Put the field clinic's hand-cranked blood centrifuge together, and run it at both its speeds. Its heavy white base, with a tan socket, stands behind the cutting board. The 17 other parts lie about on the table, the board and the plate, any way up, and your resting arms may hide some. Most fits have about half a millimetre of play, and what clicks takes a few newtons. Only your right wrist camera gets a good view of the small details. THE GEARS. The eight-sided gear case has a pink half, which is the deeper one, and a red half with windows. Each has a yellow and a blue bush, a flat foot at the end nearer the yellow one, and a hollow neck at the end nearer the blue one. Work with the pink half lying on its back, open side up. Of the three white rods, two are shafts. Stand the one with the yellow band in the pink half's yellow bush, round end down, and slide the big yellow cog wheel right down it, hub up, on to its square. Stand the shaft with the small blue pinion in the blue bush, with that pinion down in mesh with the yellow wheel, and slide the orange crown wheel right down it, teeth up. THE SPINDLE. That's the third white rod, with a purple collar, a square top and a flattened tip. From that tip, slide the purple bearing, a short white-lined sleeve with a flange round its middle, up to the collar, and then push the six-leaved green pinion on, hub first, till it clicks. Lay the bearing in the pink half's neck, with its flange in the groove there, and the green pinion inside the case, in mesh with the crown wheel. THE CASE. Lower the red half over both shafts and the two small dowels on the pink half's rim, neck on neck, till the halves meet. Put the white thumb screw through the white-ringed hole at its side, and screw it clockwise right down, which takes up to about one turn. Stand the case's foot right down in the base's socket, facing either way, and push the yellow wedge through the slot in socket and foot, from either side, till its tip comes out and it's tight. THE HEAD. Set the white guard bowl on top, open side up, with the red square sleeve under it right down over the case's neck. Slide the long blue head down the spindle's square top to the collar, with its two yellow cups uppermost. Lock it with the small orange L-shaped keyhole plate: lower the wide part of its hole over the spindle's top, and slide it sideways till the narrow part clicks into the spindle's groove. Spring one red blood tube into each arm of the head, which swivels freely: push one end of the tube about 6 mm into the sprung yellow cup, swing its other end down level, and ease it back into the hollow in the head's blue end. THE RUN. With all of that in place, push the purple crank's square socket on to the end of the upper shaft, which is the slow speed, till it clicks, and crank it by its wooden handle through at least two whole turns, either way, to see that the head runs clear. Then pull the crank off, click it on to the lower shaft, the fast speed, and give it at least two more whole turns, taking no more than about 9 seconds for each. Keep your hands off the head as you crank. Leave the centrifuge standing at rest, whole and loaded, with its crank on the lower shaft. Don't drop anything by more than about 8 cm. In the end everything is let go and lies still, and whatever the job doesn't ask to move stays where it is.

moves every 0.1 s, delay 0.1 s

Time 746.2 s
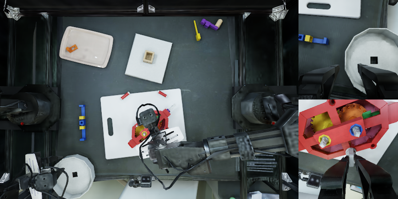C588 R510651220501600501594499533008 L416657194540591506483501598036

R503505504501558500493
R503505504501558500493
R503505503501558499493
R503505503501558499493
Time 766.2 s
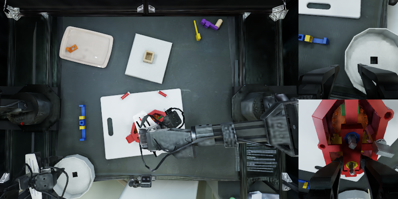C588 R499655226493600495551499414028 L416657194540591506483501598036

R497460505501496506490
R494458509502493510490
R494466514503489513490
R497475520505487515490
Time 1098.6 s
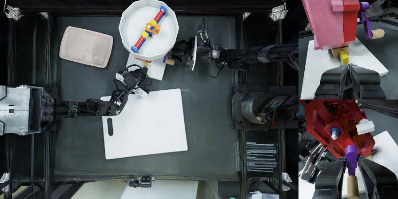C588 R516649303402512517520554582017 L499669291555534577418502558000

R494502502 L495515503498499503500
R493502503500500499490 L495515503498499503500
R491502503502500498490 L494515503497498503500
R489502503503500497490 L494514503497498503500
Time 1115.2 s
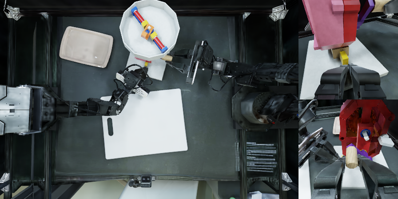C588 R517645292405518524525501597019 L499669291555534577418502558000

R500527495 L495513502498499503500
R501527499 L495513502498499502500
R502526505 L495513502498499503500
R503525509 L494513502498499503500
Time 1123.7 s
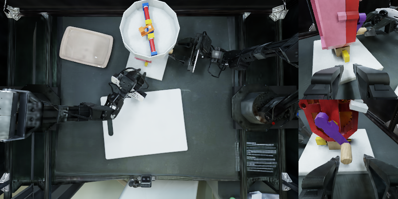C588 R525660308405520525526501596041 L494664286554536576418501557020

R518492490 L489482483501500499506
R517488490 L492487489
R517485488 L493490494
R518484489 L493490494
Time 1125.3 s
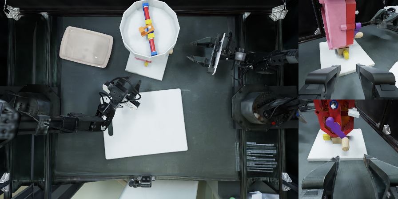C588 R540651304405519526526500597041 L489656278554534577418502557029

R501500494
R501500494
R501500494
R501500494
R501500493
R501500493
R501500494
R501500494
R501500494
R501500494
R501500493
R501500493
R501500494
R501500494
R501500494
R501500493
R501500493
R501500495
R501499496
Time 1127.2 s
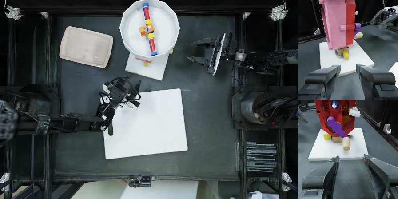C588 R540651304405520525526500597041 L489656278554534577418502557029

R501499496
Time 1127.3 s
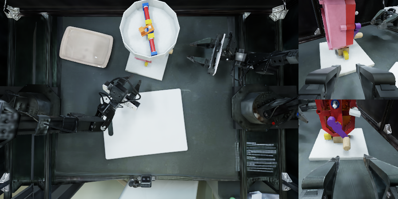C588 R540651304405520525526501597041 L489656278554534577418502557029

done
